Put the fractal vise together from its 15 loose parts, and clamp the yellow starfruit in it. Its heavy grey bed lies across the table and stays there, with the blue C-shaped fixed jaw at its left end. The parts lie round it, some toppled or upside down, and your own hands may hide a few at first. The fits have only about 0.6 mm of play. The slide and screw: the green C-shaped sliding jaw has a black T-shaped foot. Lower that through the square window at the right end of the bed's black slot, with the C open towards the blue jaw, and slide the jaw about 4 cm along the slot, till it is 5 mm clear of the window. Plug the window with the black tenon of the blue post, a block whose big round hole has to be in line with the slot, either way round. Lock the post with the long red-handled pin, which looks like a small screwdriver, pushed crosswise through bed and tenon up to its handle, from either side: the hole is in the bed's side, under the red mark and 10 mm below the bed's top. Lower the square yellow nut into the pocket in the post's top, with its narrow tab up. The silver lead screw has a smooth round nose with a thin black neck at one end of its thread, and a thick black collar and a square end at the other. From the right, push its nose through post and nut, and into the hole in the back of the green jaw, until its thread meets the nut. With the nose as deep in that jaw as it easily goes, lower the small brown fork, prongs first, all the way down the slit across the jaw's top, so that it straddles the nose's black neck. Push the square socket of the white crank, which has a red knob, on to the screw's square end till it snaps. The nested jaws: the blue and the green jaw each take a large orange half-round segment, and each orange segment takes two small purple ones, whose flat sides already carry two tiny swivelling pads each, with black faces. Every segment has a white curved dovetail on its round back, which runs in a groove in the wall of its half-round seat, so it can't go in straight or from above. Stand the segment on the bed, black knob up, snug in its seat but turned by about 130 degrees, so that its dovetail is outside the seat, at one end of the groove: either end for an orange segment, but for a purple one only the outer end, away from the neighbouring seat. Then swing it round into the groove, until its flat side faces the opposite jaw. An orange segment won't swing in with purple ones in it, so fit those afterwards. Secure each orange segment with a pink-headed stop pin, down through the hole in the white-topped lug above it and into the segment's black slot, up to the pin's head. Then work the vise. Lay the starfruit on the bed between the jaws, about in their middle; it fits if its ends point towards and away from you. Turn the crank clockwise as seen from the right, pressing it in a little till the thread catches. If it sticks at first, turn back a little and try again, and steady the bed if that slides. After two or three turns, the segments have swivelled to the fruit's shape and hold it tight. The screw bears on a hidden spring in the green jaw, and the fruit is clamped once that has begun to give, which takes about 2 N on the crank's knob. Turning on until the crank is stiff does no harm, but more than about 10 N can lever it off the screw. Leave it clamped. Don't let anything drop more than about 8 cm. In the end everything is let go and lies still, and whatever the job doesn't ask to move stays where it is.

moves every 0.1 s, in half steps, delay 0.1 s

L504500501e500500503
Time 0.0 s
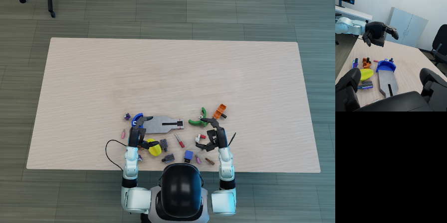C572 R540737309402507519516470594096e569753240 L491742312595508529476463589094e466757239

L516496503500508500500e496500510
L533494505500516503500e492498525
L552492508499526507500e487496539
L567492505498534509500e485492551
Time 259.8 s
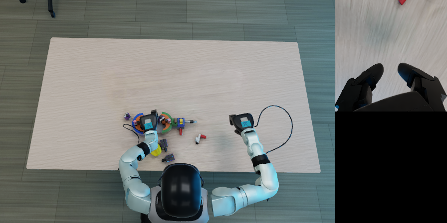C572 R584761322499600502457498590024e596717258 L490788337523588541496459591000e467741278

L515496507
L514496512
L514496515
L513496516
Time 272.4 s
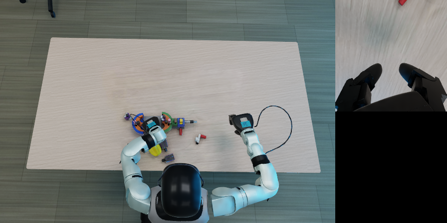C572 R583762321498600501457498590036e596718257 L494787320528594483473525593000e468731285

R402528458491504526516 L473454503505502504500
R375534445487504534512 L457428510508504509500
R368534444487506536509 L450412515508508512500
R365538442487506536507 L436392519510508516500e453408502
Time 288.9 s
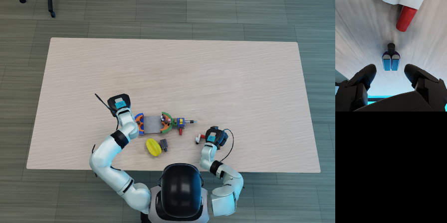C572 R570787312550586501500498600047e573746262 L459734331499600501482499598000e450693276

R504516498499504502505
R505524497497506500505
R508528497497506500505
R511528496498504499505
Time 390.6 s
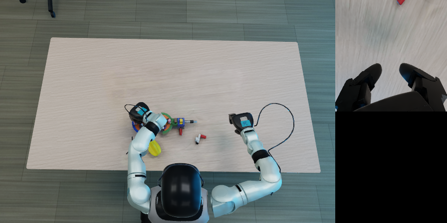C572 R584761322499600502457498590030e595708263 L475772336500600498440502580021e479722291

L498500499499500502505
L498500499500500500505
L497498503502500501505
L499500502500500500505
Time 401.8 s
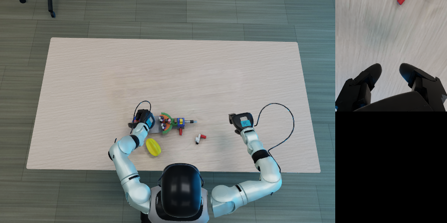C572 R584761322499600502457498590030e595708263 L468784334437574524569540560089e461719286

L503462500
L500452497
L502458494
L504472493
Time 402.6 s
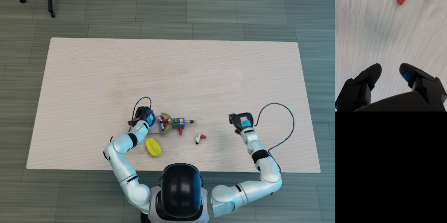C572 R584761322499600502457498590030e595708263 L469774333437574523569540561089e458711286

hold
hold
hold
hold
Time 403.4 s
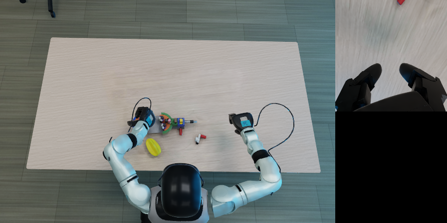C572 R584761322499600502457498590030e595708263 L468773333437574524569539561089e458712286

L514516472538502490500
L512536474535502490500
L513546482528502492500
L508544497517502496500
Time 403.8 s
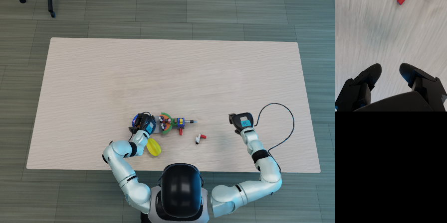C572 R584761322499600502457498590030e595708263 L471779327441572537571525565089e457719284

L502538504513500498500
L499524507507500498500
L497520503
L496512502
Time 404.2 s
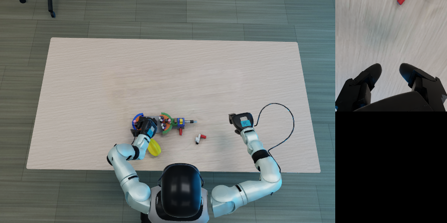C572 R584761322499600502457498590030e595708263 L471784328442570542573520566089e458726283

L500510497
L498506496
L500506494
L500506494
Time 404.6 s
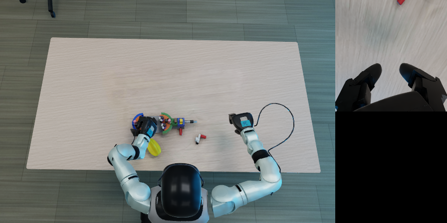C572 R584761322499600502457498590030e595708263 L471785328442570542572520566089e459727283

L500506494
L500504497
hold
hold
L498502499
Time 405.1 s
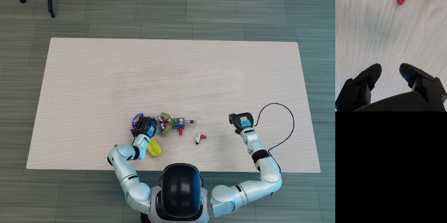C572 R584761322499600502457498590030e595708263 L471785328442571541572520566089e459727283

L496502499
L491500498
L489500498
L486500498
L487500497
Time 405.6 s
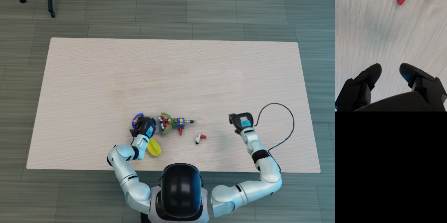C572 R584761322499600502457498590030e595708263 L470785328442571541572520567089e458727282

L487500500
L489500501
L485500505
L487500509
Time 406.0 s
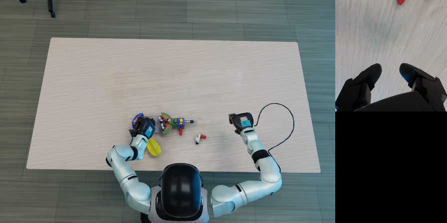C572 R584761322499600502457498590030e595708263 L469785328444571542573519565089e457727282

L485500511
L484500513
L484500513
L484500513
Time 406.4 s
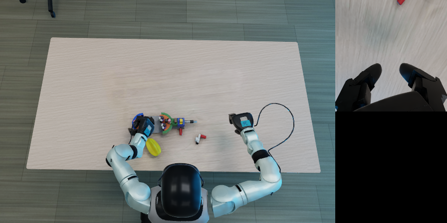C572 R584761322499600502457498590030e595708263 L467785330443571542573520566089e457727282

L485500508
L486500507
L488500505
L489500504
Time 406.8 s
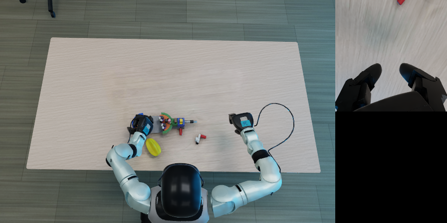C572 R584761322499600502457498590030e595708263 L466786331443571542573520566089e457727282

L492500501
L492498501
L493498499
L494500500
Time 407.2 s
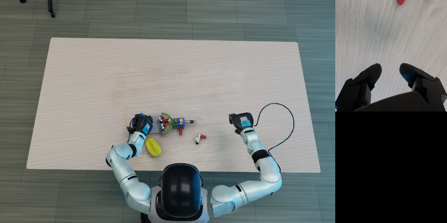C572 R584761322499600502457498590030e595708263 L466786331443571542573520566090e457727282

L494500500
L496500499
hold
hold
L502500501
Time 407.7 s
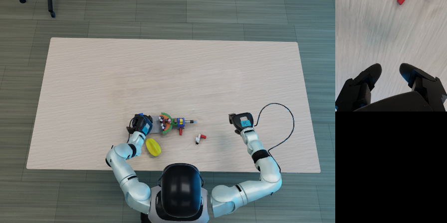C572 R584761322499600502457498590030e595708263 L465786331443571542572520566090e457727282

L503500503
L509496505
L515494505
L515478505
L516464506
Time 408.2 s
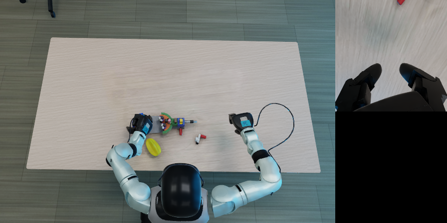C572 R584761322499600502457498590030e595708263 L466785331441571540571521567090e457726282

L515452505
L508442507
L509452505503506500500
L515472497498508499500
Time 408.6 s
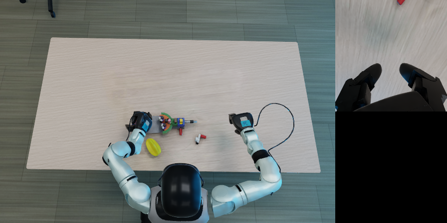C572 R584761322499600502457498590030e595708263 L465776332441570540570520569090e455720283

L515488497498508499500
L516494500500506500500
L514496502501506498500
L513496503503506500500
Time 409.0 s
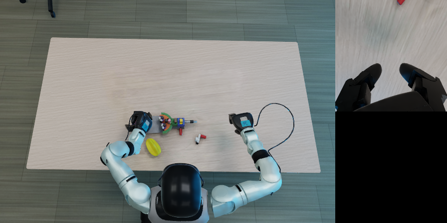C572 R584761322499600502457498590030e595708263 L465775331441571538570521568090e454717283

L515496505503508500500
L513494506503508500500
L510496504
L507498501
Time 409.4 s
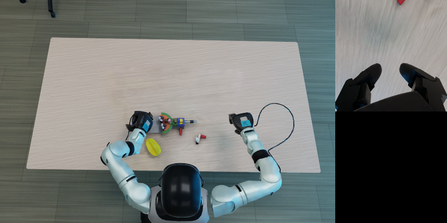C572 R584761322499600502457498590030e595708263 L467774332442571540571521567090e454717283

hold
hold
hold
hold
L507494498500500500460
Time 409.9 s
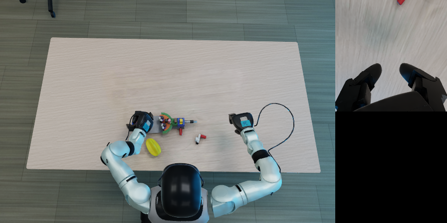C572 R584761322499600502457498590030e595708263 L467774332442571541572521566090e454717283

L512488495500502500460
L522482487499506502460
L525480480497508503460
L529488472497512503460
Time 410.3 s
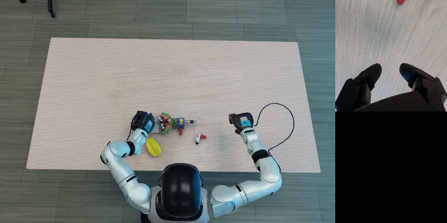C572 R584761322499600502457498590030e595708263 L471771331443570543574521564045e455715283

L533498468497512503460
L533508465497514503469
L536508468499516504483
L527518468499516504500
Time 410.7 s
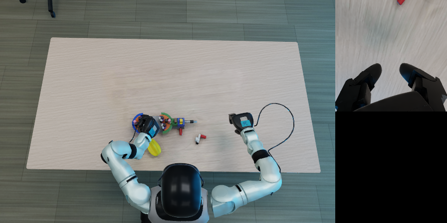C572 R584761322499600502457498590030e595708263 L477771325446570547579523556000e456715284

L519526472499514504500e498528496
L511534475500512503500e494536489
L513534479500512503500
L509530492502508501500
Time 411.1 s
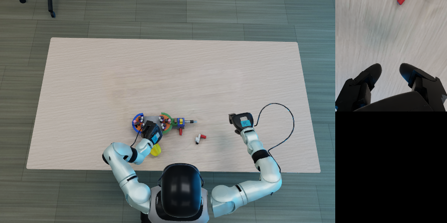C572 R584761322499600502457498590030e595708263 L480776320449569551583525550000e456719284

L504532495
L498534499
L497534500
L494528500
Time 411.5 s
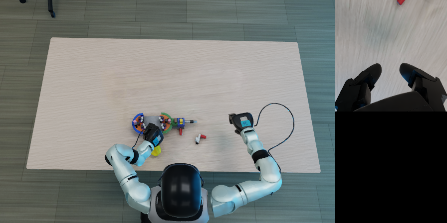C572 R584761322499600502457498590030e595708263 L481782320451569553585525546000e457724283

L494522500
L496514499
L497510497e494510492
L495506496e492508491
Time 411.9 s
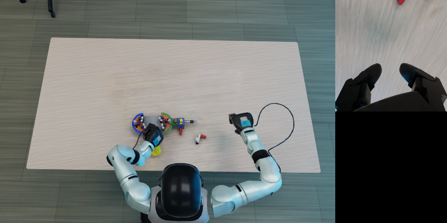C572 R584761322499600502457498590030e595708263 L481785320450569553585525547000e458727283

L497504497
hold
L497504497
L497504497
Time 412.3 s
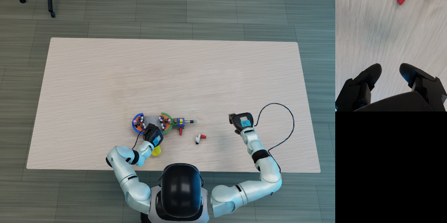C572 R584761322499600502457498590030e595708263 L481785320450569553584525547000e457727282

hold
L497502500
L495500503
L495500503
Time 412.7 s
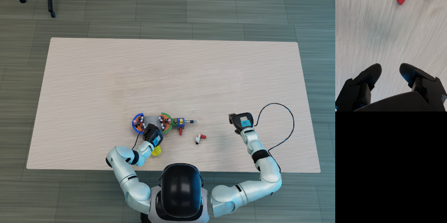C572 R584761322499600502457498590030e595708263 L480785320450569552584525548000e457727282

L493500502
L493502502
L492502503
L493502505
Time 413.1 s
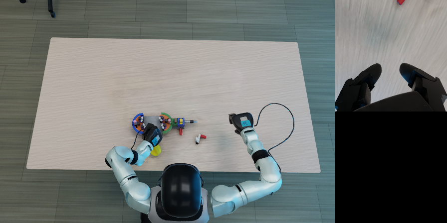C572 R584761322499600502457498590030e595708263 L480785321450569553585525547000e456727281

L490500505
L489500504
L488500505
L500500500500500500500
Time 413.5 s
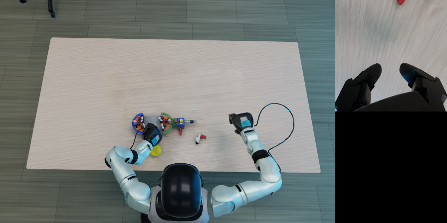C572 R584761322499600502457498590030e595708263 L480785321452569553586524546000e456727281

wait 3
L496500502
L495500503
L492500501
L487500500
L483500498
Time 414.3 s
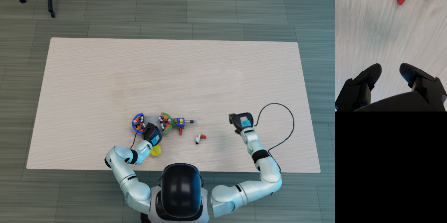C572 R584761322499600502457498590030e595708263 L480785321452569554586524545000e456727281

L479500497
L480500499
L480500499
L491502498
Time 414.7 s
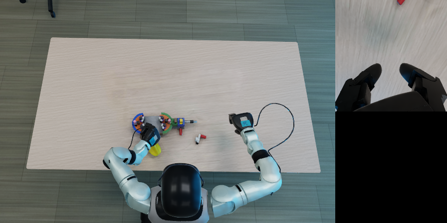C572 R584761322499600502457498590030e595708263 L477785321452569554586524545000e455726280

L491504498
L491504498
L491504498
L491504498
L491504498
L491504498
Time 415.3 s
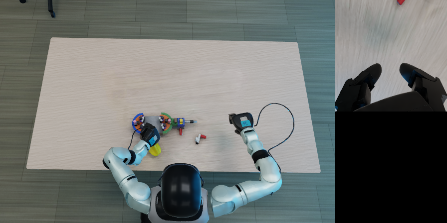C572 R584761322499600502457498590030e595708263 L477785321453569555586523545000e454726280

L491502498
L498496496497498500500
L504490495498500499500
L512472486492496491540
L522458477487494484540
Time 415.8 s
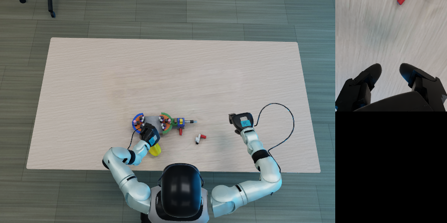C572 R584761322499600502457498590030e595708263 L477783320453571553586523546003e453724280

L536456455472486465540
L552462437459484449540
L575478422448482431540
L581490419445480426540
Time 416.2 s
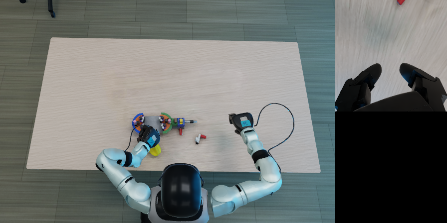C572 R584761322499600502457498590030e595708263 L480778312462586533583516553038e449720278

L574514427453482433540
L564528441460486442535
L545530470479492463525
L532526491493498478517
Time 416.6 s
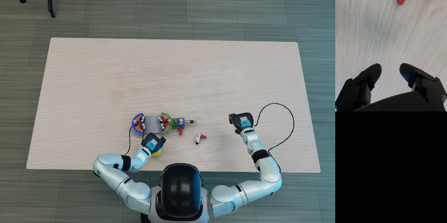C572 R584761322499600502457498590030e595708263 L489783299493600502579504561073e446722273

L520512501502500489511
L516502503504502493508
L513494503502502494506
L514492502502504494505
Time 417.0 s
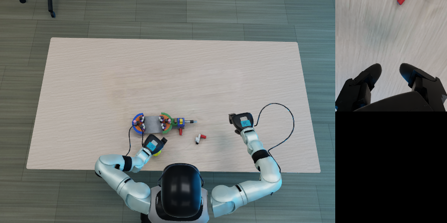C572 R584761322499600502457498590030e595708263 L490786298498600500578502562083e446725273

L514492502502504494505
L513492503502504494500
L511494502
L510494501
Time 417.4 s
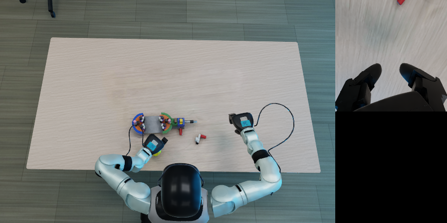C572 R584761322499600502457498590030e595708263 L491786298499600500579501562084e446725273

L504496501
L504498501
hold
hold
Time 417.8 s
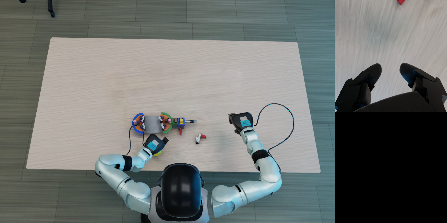C572 R584761322499600502457498590030e595708263 L492785298501600500579500561084e447725273

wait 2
L499504502
L499506502
L497516500
L497524497
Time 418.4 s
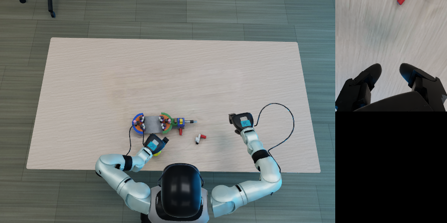C572 R584761322499600502457498590030e595708263 L492786299501600501579499561084e447725273

L497530497
L496530499
L494524498
L494518498
